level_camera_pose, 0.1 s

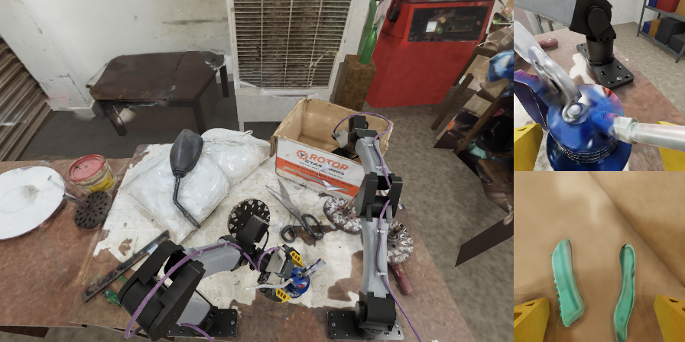R 361 802 715, 5 89 45, 91 -23 35, 82. L 93 748 202, 85 33 -41, -44 2 -90, 88. Camera 840, -1 78 63, 100 1 0
R590700429505589545591477535082 L523687300585533459456502410088

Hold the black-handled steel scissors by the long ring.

R590693428506588548590475536082 L521687298584532456454498411088
